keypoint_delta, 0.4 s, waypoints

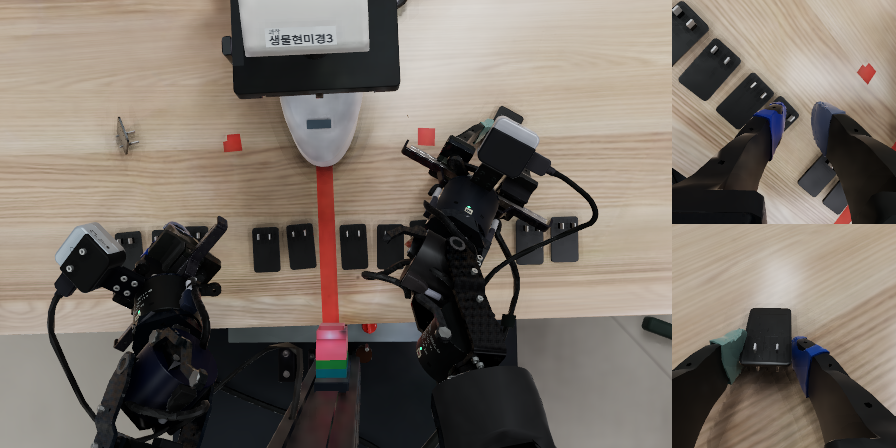R 155 696 135, 41 55 73, 87 0 -49, 29. L -191 641 22, -23 79 58, 67 -31 68, 18. Camera 714, -3 100 5, 100 3 0

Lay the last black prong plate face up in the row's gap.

R500464500503497499496498504 L472482550544528475473497495
